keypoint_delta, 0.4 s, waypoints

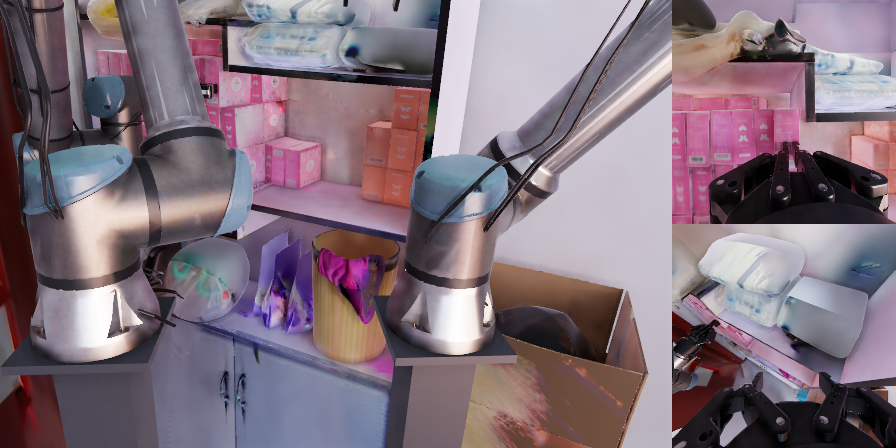R 58 -77 952, -7 85 52, 100 3 9, 88. L -296 104 1177, 43 0 90, 90 0 -43, 10. Camera 373, 2 35 94, 100 -5 0

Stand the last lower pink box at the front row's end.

L512501526505500499497500503
